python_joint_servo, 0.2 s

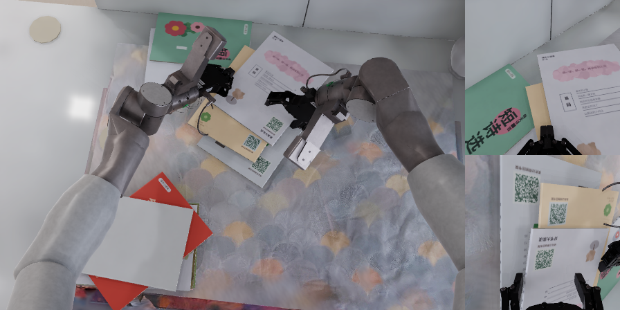R joints 74 16 -91 -39 -20 -44 38, 595 -44 44, 18 50 -85, 34 77 53, 70. L joints -48 14 44 -44 -25 21 -24, 689 79 28, 64 -53 -55, -64 -77 -1, 0. Camera 163 19 962, 33 3 -94, 10 -99 0
right.servo_j([1.287, 0.282, -1.584, -0.673, -0.343, -0.776, 0.661])
right.gripper.move(0.070)
left.servo_j([-0.835, 0.246, 0.759, -0.769, -0.432, 0.361, -0.422])
left.gripper.move(0.000)

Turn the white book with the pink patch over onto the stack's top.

right.servo_j([1.287, 0.258, -1.583, -0.641, -0.345, -0.784, 0.657])
left.servo_j([-0.825, 0.245, 0.761, -0.779, -0.433, 0.372, -0.418])
